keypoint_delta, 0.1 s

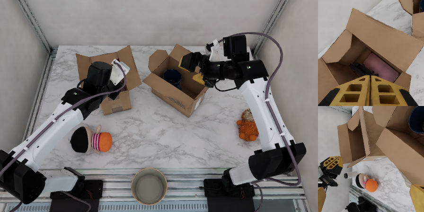R 122 637 498, -73 57 38, 63 77 5, 91. L -149 706 515, 18 58 79, 80 39 -47, 0. Camera 973, 2 87 49, 100 -3 0

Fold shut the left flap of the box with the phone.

R500500500503503500497496500 L498515459488507499488506498
